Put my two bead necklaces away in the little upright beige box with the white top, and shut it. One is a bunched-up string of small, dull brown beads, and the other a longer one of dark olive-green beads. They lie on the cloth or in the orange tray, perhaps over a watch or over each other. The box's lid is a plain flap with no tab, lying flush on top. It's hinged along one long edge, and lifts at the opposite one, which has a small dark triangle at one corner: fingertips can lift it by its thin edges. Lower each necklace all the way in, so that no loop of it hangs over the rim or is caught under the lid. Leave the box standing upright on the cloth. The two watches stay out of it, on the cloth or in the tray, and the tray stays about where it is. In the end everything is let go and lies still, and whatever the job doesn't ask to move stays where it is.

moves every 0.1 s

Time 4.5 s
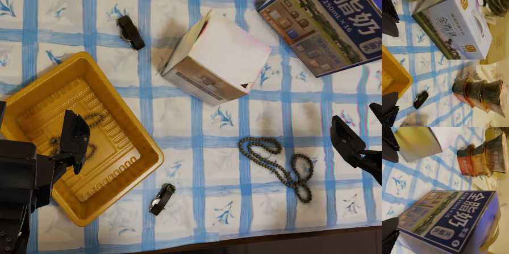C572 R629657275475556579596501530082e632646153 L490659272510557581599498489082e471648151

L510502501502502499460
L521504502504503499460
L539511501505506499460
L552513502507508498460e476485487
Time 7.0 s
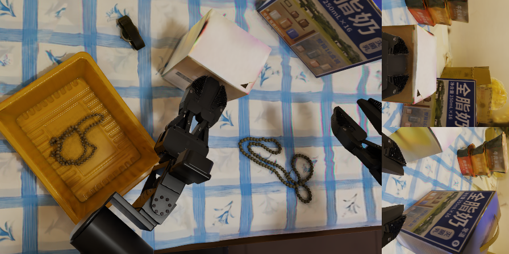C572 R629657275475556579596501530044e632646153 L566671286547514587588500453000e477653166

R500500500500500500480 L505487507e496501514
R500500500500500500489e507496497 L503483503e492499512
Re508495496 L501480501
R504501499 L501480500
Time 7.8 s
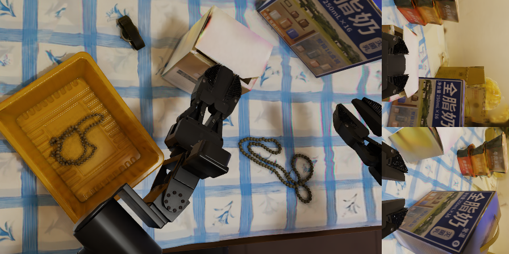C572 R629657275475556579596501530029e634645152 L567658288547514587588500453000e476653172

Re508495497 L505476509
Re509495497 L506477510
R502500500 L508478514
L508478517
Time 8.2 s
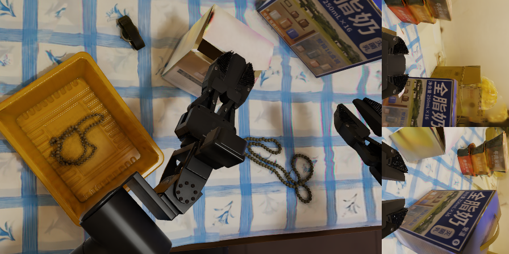C572 R630657275475556579596500529029e636644152 L570650292547514587588500452000e478653179

L511479521e510499530
L513481524e510497535
Re508495497 L516485530
Re508494496 L519488533
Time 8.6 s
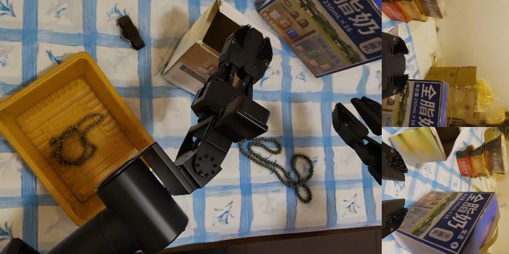C572 R629657276475556579595501530029e637643152 L575644303547514587588500452000e483652191

R503501499 L520494535
L520497535e514489539
L516501531e507487536
L514503526
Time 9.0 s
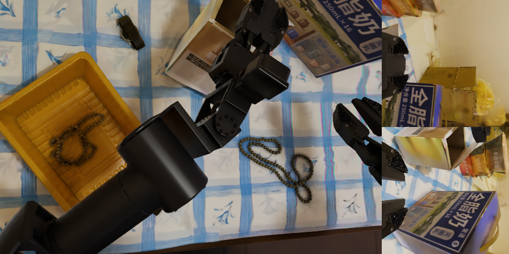C572 R629657275475556579595501530029e639642152 L582643316547513587588500453000e486649203

R495509494495495496500 L496499506498507502500
R489518488490489492500e537480505 L480493487497514503500e454489511
R481528480484483488500e551472515 L453486479497521504500e425480508
R479534476480480485500 L443484473495528506500
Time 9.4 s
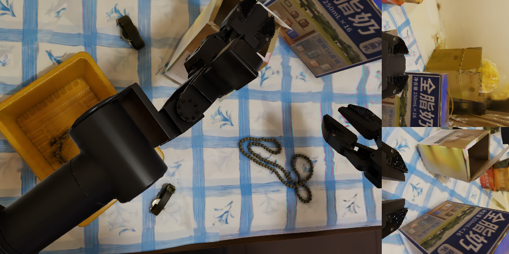C572 R625665270472572564589494546029e652634156 L573642308568521571573499431000e470643208

R476537475479479485500 L438488479496528508500
R476537476480478486500 L442492486498528509500
R474546473481479486500 L442504492497528511500
R472553470482480486500 L443506497498528511500
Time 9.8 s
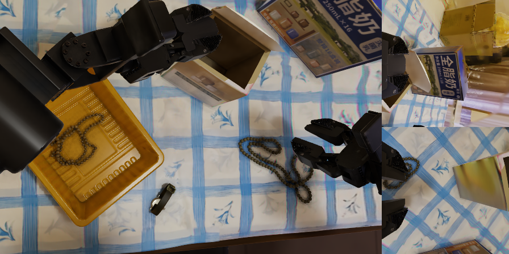C572 R616682259475591534570493571029e666624175 L551641300588534534536501407000e446627211

R471555468482482488500 L445508499498528511500
R474552470484483489500 L448510497498527511500
R482538479488488491500 L461506500499519508500
R489525486492492493500e498491537 L474504501499512506500
